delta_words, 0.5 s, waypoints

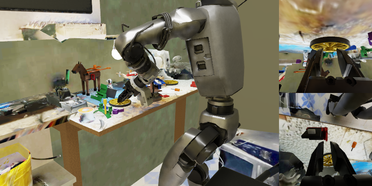R 276 237 1102, -3 100 -3, -52 -4 -85, 14. L -69 276 831, -63 71 31, -45 -1 -89, 30. Camera 302, 0 29 96, 100 0 0

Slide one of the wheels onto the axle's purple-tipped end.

R right 0 tipaway 0 open 1 L left 1 up 2 away 2 tipaway 0 close 3
